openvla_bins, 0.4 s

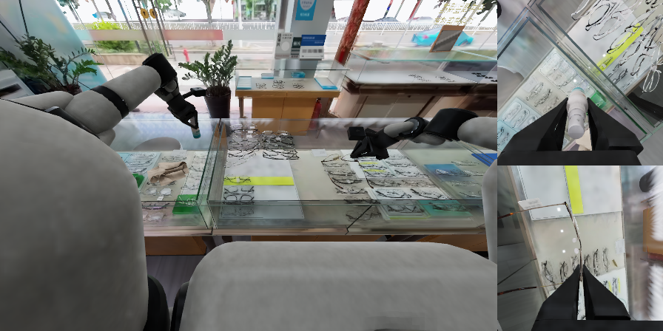R 396 -37 592, -30 44 85, 16 -85 50, 5. L -220 -163 632, 25 50 83, 70 50 -51, 31. Base. Camera 439, 0 -70 -71

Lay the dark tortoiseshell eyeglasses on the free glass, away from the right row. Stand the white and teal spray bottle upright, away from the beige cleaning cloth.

128 129 129 128 128 128 0 128 139 141 129 125 127 73 128 128 128
